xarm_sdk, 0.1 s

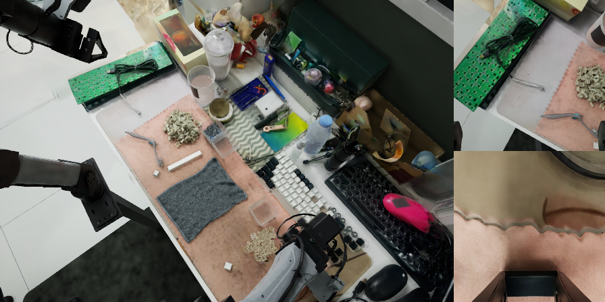R 367 -257 17, 7 -33 -94, -98 -21 0, 36. L 200 417 308, 38 26 -89, 55 -84 -1, 98. Camera 225 -132 785, 20 31 -93, 84 -55 0
right.set_servo_cartesian([367.4, -257.4, 17.1, -179.9, -19.9, -77.7])
right.set_gripper_position(309)
left.set_servo_cartesian([200.2, 416.9, 308.3, -179.4, -27.1, 33.0])
left.set_gripper_position(850)

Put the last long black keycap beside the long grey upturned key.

right.set_servo_cartesian([375.3, -255.7, 54.0, -173.7, -20.5, -79.9])
right.set_gripper_position(281)
left.set_servo_cartesian([200.3, 417.0, 308.3, -179.4, -27.1, 33.0])
